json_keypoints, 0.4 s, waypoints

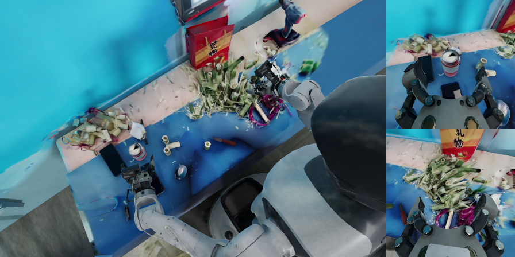R 449 -246 184, 79 12 -60, 16 -99 1, 121. L 474 372 134, 93 -29 -23, -30 -95 0, 117. Camera 183 292 1140, 25 -18 -95, -59 -81 0
{"right": {"points": [354.5, -260.7, 255.7, 437.9, -176.4, 183.0, 461.0, -315.1, 184.7]}, "left": {"points": [362.8, 406.8, 161.7, 453.9, 306.9, 133.5, 494.6, 437.3, 133.6]}}

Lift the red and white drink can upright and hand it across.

{"left": {"points": [363.8, 408.7, 149.9, 455.7, 309.1, 125.2, 496.1, 438.4, 125.6]}}
